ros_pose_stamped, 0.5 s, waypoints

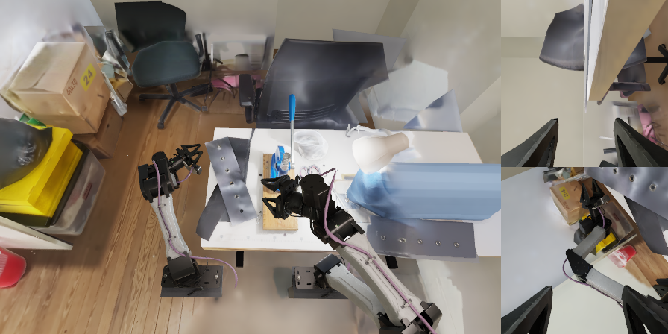R 215 -19 278, 50 75 -43, -57 -9 -82, 60. L 534 265 6, 64 -77 -2, -3 1 -100, 49. Camera -93 18 984, 48 1 -88, 1 -100 -1
right_pose: {position: {x: 0.2148, y: -0.0195, z: 0.2785}, orientation: {x: -0.738, y: 0.412, z: -0.040, w: 0.532}}
right_gripper: {position: 0.0602}
left_pose: {position: {x: 0.5342, y: 0.2655, z: 0.0060}, orientation: {x: -0.250, y: 0.669, z: -0.659, w: 0.234}}
left_gripper: {position: 0.0492}

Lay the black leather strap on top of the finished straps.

right_pose: {position: {x: 0.2149, y: -0.0195, z: 0.2787}, orientation: {x: -0.738, y: 0.412, z: -0.040, w: 0.532}}
right_gripper: {position: 0.0598}
left_pose: {position: {x: 0.5539, y: 0.2298, z: 0.0041}, orientation: {x: -0.211, y: 0.677, z: -0.676, w: 0.202}}
left_gripper: {position: 0.0500}
